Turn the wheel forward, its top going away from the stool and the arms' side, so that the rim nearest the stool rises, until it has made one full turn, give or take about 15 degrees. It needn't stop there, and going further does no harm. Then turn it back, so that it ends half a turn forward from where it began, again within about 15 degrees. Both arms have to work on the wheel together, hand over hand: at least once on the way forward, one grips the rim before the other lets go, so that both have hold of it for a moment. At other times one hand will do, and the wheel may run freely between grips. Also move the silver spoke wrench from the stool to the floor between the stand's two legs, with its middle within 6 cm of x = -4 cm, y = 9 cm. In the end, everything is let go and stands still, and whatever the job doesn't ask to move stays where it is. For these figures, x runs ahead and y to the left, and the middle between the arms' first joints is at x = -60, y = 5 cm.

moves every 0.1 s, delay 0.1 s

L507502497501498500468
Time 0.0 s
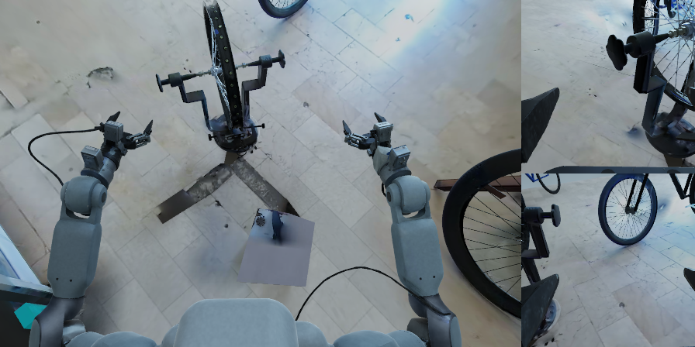C568 R575749401475527593597500526102e607757246 L411745400525526593596503474102e380756246

L514504494502495500468
L535510485504491499477
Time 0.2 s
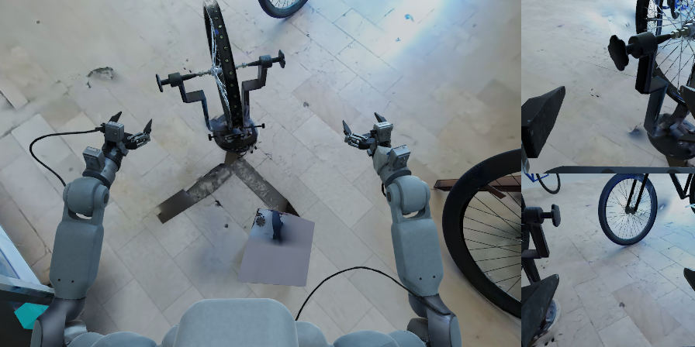C568 R575749401475527593597500526102e607757246 L412745400522525594597503477085e382757245

L549514479505487499494e527525483
L568518474506487499500e536528485
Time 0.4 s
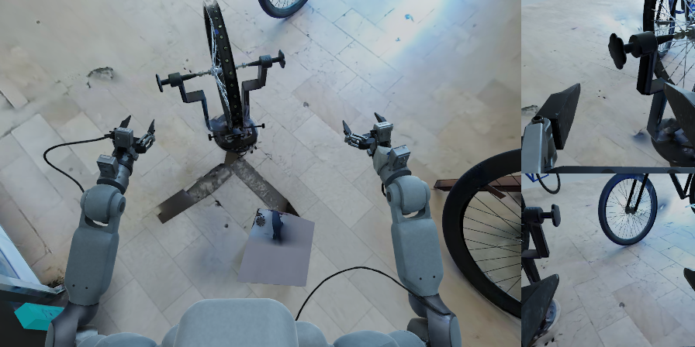C568 R575749401475527593597500526102e607757246 L417748397512522597599504487070e388763242

L572518473506486500500
L578520474506486498500
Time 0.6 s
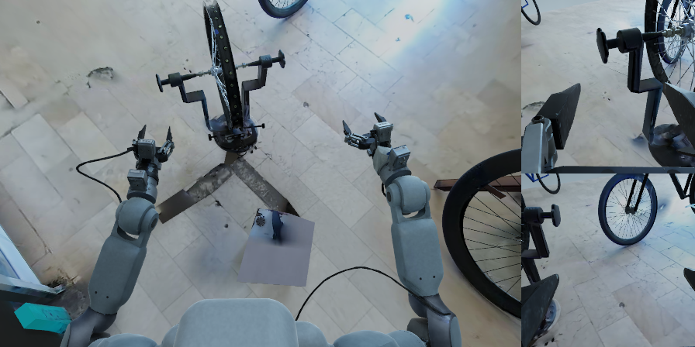C568 R575749401475527593597500526102e607757246 L429751392500517598600505499070e396769240

L577519478506486498500
L577521485505488498500e560519512
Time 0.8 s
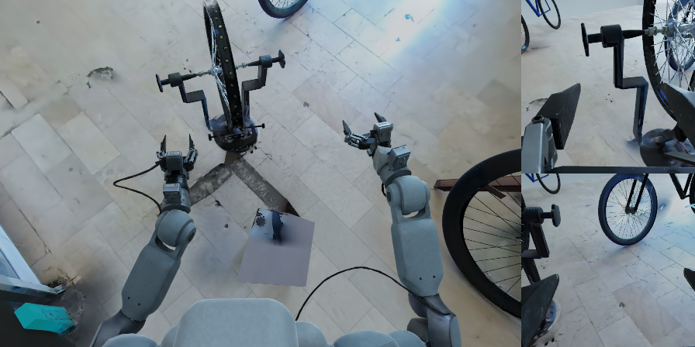C568 R575749401475527593597500526102e607757246 L440754388491513599600504508070e407775239

L577523490504490499500e554511520
L573519505502494500500
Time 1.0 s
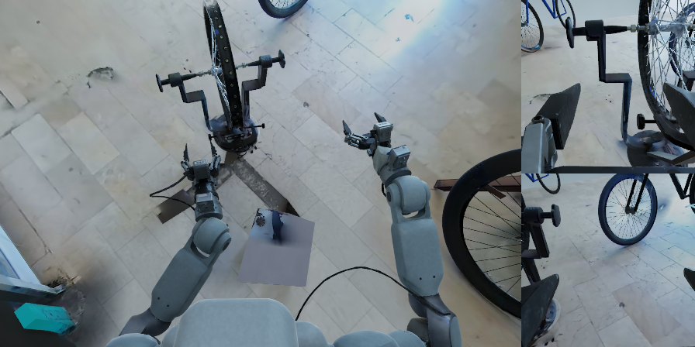C568 R575749401475527593597500526102e607757246 L458758383479508597598502521070e424780241

L571518516500497500500
L548513529e527493544
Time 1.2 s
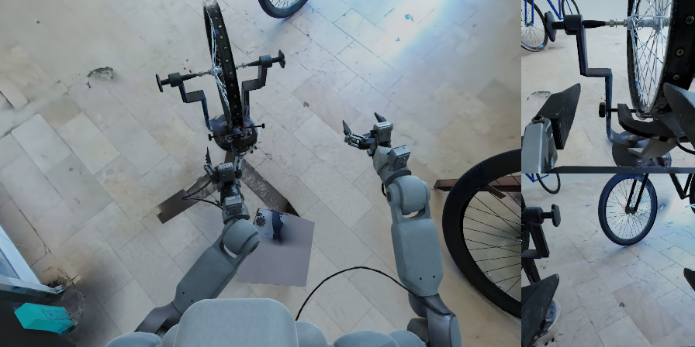C568 R575749401475527593597500526102e607757246 L473761384475507597597501525070e434781247

L533513536e510488548
L510506539
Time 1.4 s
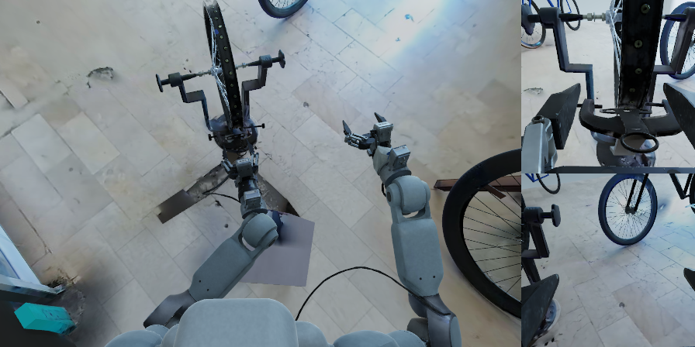C568 R575749401475527593597500526102e607757246 L483764390474508596597500526070e441779255

L502505535
L496504525e490489527
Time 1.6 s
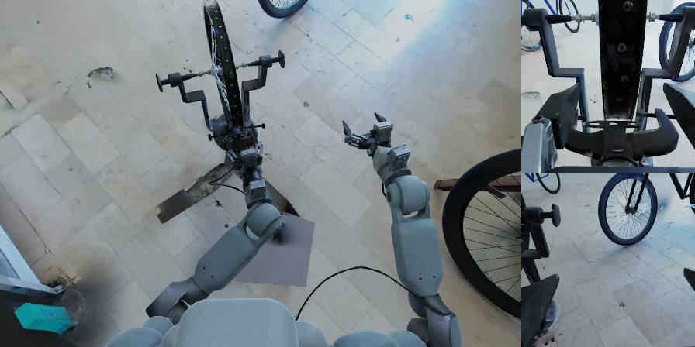C568 R575749401475527593597500526102e607757246 L485765396474507596597501526070e442778261

L495502516e483489524
L497497508
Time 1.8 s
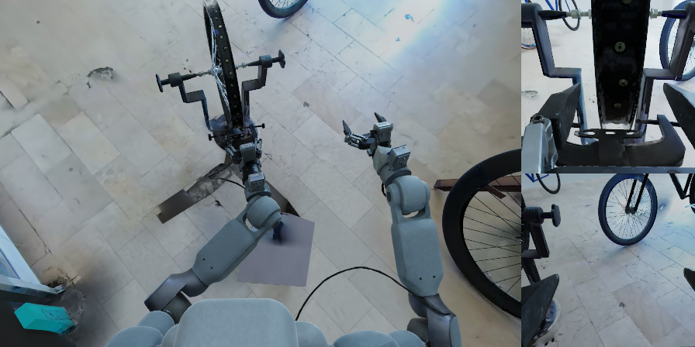C568 R575749401475527593597500526102e607757246 L484767402474508596597501526070e440775267

L500498502
hold
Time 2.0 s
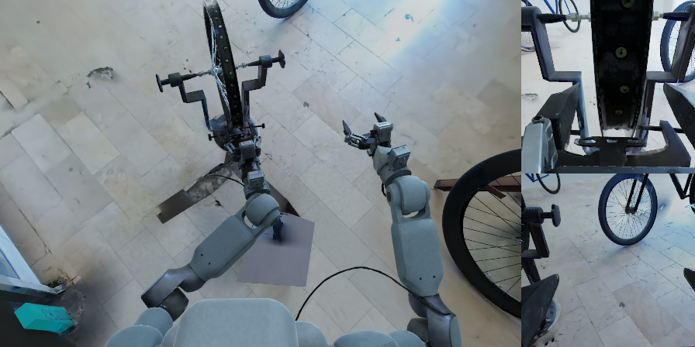C568 R575749401475527593597500526102e607757246 L484766403474507596597501526070e438774269

hold
hold
R498500500500500500468 L497500502500500500482
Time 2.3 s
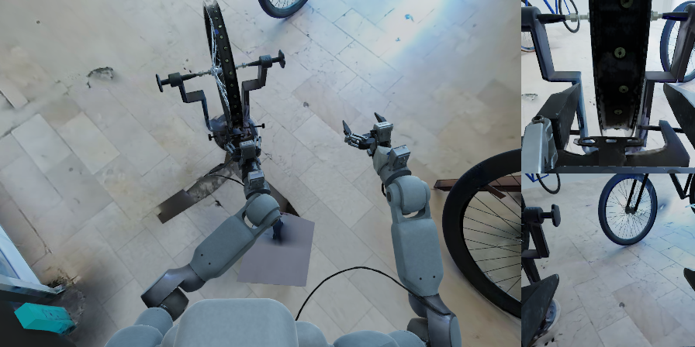C568 R575749401475527593597500526102e607757246 L484766403474507596597501526070e438774269

R496501499500500500468 L495500504500500500482
R491502498501500500477e508493497 L497499503501500500468e486493511
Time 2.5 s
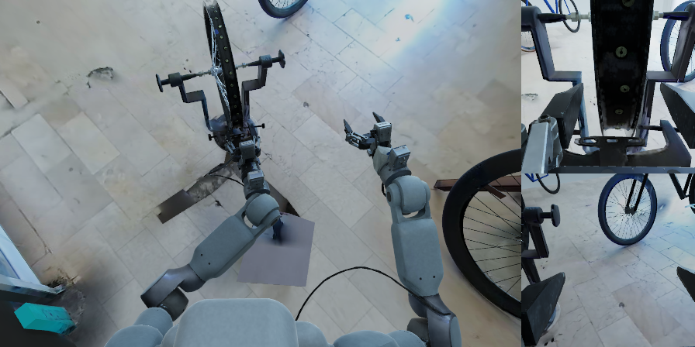C568 R575749401475527593597500526084e607757246 L483766403474507596597502526060e438774270

R487504498501500500493e509492496 L499499501501500500477e484492514
R483506496501499500500 L501494500500501501486
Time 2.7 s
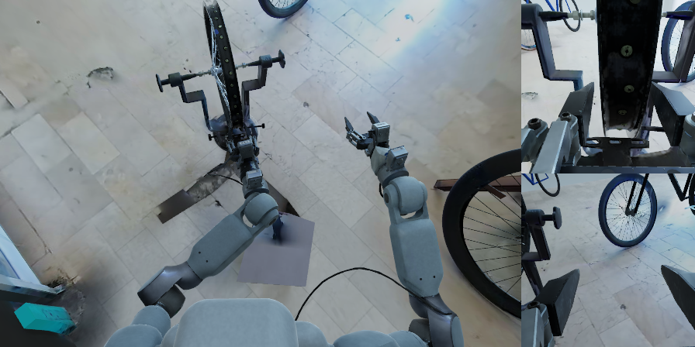C568 R573749401475526593597501525070e608756246 L483767404474507596597501526042e435773272

R478505496 L500492499
R473506495502500501500 L500485498498500499500
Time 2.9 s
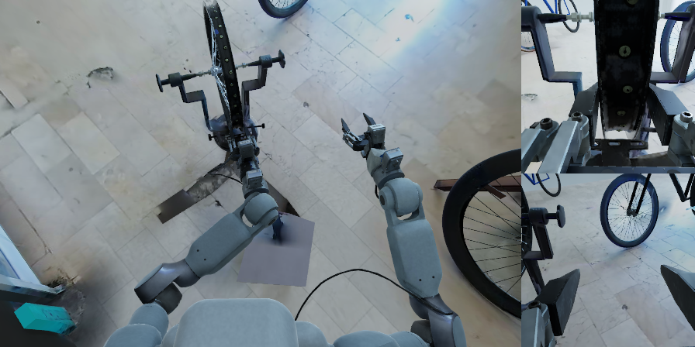C568 R570750401475525594597500526070e608756245 L483766404475507596597501525037e434772273

R469507494503500501500e498502497 L501480498e494492513
R463509493503499501500e498502497 L501469499497499499506e495489518
